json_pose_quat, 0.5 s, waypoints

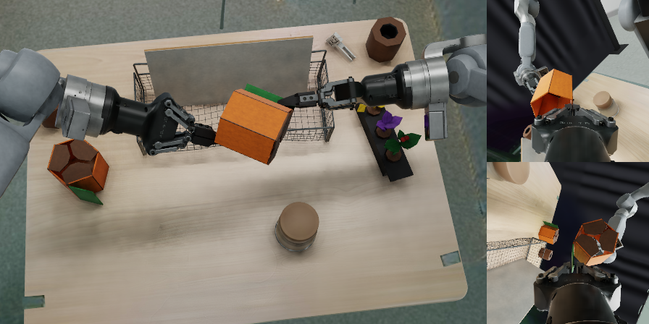R 481 -60 239, 3 99 -16, -29 16 94, 12. L 424 40 250, -19 -90 -40, -69 41 -59, 2. Camera 100 46 1077, 33 -4 -94, -11 -99 0
{"right": {"position": [0.481, -0.060, 0.239], "rotation": [0.106, -0.103, 0.756, 0.638], "gripper": 0.012}, "left": {"position": [0.424, 0.040, 0.250], "rotation": [0.282, 0.271, -0.791, 0.471], "gripper": 0.002}}

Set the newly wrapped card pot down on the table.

{"right": {"position": [0.466, -0.086, 0.239], "rotation": [0.106, -0.103, 0.755, 0.639], "gripper": 0.016}, "left": {"position": [0.429, 0.048, 0.250], "rotation": [0.283, 0.271, -0.790, 0.472], "gripper": 0.000}}
